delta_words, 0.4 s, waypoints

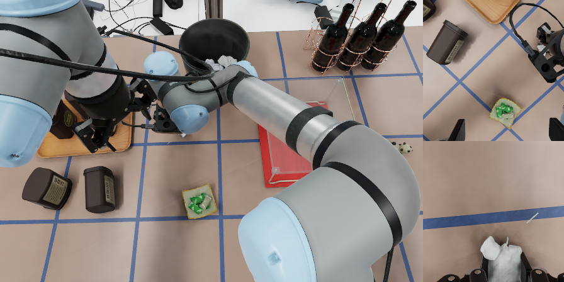R -133 791 416, 0 100 0, -100 0 7, 34. L -176 468 239, 0 100 0, 69 0 73, 87. Camera 804, -3 91 42, 100 4 0

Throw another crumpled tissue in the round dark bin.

R up 30 tipaway 0 close 34 L right 0 open 1
